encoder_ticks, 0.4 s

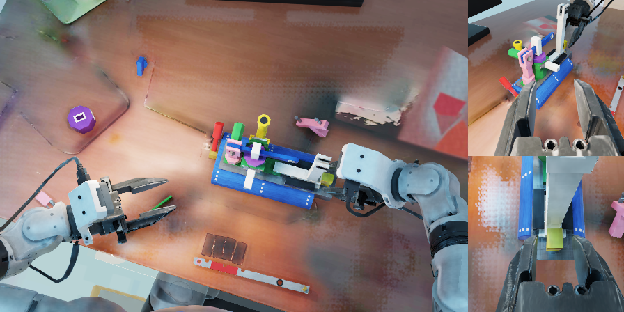R joints -64 -50 95 37 59 -21 57, 303 -98 62, 0 73 -68, 100 0 1, 33. L joints -26 103 -91 -22 -65 -55 -22, 197 132 155, 55 -82 -16, -82 -56 6, 36. Camera 97 3 961, 22 6 -97, 26 -96 0
1315,1481,3130,2473,2723,1810,2696,33,1750,3220,1018,1798,1314,1417,1799,36

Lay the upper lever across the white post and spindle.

1319,1270,3119,2250,2768,1818,2640,34,1738,3090,1018,1926,1487,1499,1762,36
